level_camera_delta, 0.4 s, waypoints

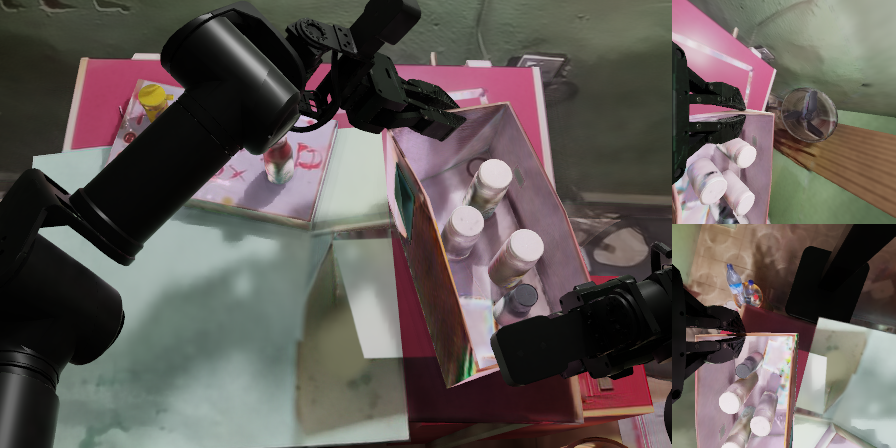R 254 704 138, -4 100 5, -29 -6 95, 5. L 169 711 438, 82 56 10, 22 -16 -96, 9. Camera 851, 2 93 38, 100 -2 0

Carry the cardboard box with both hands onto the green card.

R501495502502500500495 L499494499500500499491
